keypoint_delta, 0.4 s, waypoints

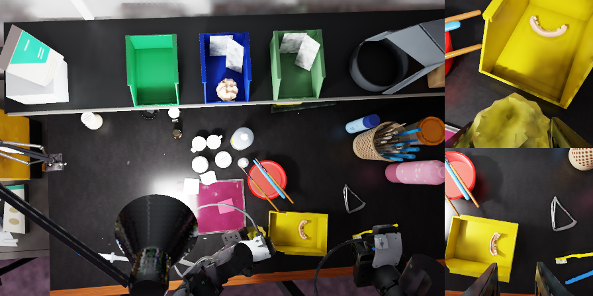R 363 756 -156, -6 87 48, 99 1 12, 29. L 148 932 -170, 66 69 28, 40 -1 -92, 54. Camera 1018, 6 99 8, 100 -6 0

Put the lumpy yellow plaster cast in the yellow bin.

R500500500495500499504500501 L544498523490499498537498428
